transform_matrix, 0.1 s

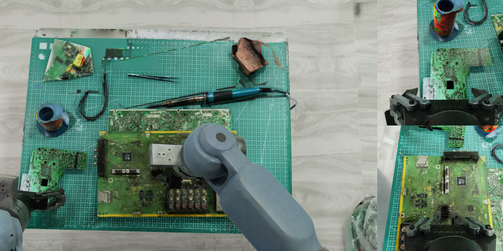R 336 67 42, 2 35 -94, 100 3 3, 18. L 305 332 15, 44 -5 -90, -9 -100 0, 103. Camera 115 -4 1403, 24 1 -97, 3 -100 0
right matrix: -0.043 0.999 0.015 0.336 0.937 0.035 0.348 0.067 0.347 0.029 -0.938 0.042; gripper: 0.018
left matrix: 0.895 -0.095 0.437 0.305 -0.083 -0.995 -0.046 0.332 0.439 0.005 -0.898 0.015; gripper: 0.103

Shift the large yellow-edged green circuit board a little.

right matrix: -0.043 0.999 0.016 0.328 0.937 0.034 0.348 0.063 0.347 0.030 -0.937 0.041; gripper: 0.000
